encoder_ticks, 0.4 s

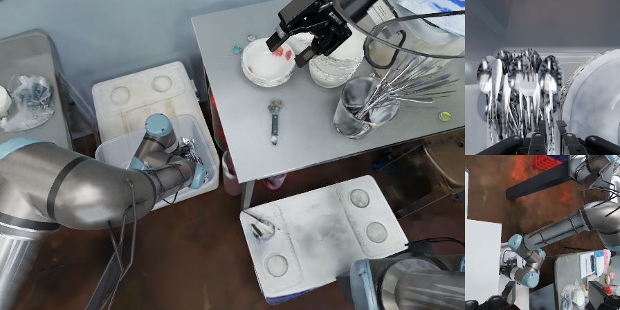R joints 74 -94 102 -82 -48 -23, 470 -211 334, 0 71 -71, 0 71 71, 88. L joints 51 -13 75 -152 -90 -42, 629 64 -336, 0 0 -100, -6 100 0, 15. Camera 148 -4 756, 37 -13 -92, -32 -95 0
2886,974,3209,1116,1506,1791,88,2629,1899,2900,320,1023,1566,15

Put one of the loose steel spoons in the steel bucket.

2886,974,3209,1116,1506,1791,88,2625,1910,2903,305,1023,1552,15
